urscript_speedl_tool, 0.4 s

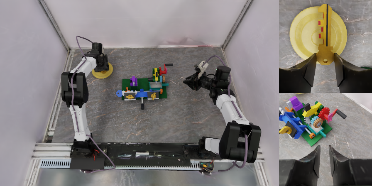R 229 776 502, -72 30 62, 66 1 75, 21. L -269 907 680, -4 84 53, 99 -3 12, 40. Camera 962, -3 88 48, 100 3 0

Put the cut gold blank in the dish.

speedl(in_tool([0.000, 0.000, 0.000, 0.00, 0.00, 0.00]), a=5) # right
rq_move(196) # right
speedl(in_tool([0.000, 0.000, 0.000, 0.00, 0.00, -0.01]), a=5) # left
rq_move(255) # left
